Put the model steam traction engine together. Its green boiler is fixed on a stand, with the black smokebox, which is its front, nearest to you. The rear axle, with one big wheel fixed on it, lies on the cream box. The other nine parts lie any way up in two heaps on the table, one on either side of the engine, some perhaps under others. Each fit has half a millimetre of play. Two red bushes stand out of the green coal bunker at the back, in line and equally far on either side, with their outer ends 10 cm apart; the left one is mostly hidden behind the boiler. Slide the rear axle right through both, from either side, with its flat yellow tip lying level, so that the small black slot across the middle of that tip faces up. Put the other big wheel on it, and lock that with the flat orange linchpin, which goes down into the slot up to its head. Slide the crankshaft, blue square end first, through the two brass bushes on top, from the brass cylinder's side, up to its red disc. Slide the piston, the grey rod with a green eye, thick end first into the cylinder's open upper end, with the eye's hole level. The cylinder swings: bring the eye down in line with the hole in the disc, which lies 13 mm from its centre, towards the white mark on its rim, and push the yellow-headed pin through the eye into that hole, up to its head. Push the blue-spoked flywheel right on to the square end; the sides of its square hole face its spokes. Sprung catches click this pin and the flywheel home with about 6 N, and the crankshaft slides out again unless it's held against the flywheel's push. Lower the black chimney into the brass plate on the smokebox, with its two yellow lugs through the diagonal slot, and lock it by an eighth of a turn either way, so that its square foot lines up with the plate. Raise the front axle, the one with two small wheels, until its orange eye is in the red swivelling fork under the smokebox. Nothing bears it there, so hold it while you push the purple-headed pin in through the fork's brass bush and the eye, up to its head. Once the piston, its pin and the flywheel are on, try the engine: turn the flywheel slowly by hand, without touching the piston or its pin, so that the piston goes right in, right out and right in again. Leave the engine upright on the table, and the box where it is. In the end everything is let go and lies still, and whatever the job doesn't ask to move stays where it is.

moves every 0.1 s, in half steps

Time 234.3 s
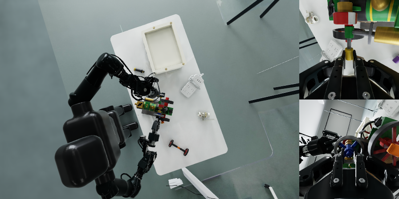C588 R516804234523499597525597495024e472778122 L521804269550586490584449483017e450707304

L499500496
L498500493
L499500491
L498500493
L498500493
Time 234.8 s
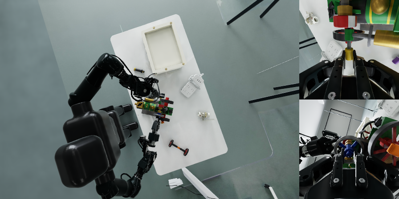C588 R516804234523499597525597495024e472778122 L521804267550586490584449484017e451708303

L498500493
L499500491
L499500491
L499500491
L499500489
